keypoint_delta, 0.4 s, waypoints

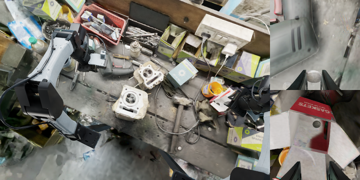R 425 709 80, -10 98 17, -59 8 -80, 34. L -197 744 247, 30 94 -17, -11 -14 -98, 18. Camera 844, 0 98 18, 100 0 0

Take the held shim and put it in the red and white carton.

R491477471470480537486492539 L528481467545479499543477473
